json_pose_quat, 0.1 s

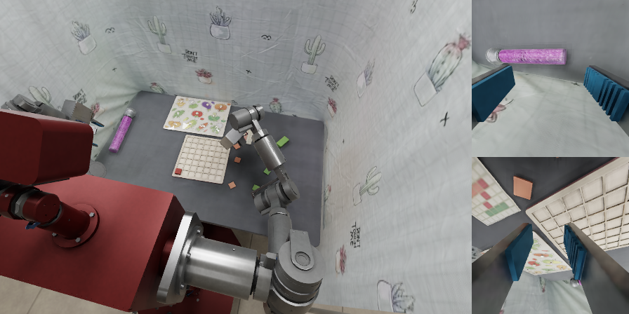R 509 -110 83, 19 38 -90, -90 44 -1, 33. L 374 395 150, 33 1 -94, -94 -3 -33, 74. Camera -36 -268 910, 49 11 -86, 22 -97 0
{"right": {"position": [0.509, -0.110, 0.083], "rotation": [0.188, -0.518, 0.827, 0.113], "gripper": 0.033}, "left": {"position": [0.374, 0.395, 0.150], "rotation": [0.120, -0.706, 0.688, -0.117], "gripper": 0.074}}

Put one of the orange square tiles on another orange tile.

{"right": {"position": [0.515, -0.117, 0.076], "rotation": [0.190, -0.506, 0.834, 0.111], "gripper": 0.032}, "left": {"position": [0.373, 0.394, 0.148], "rotation": [0.119, -0.707, 0.688, -0.117]}}
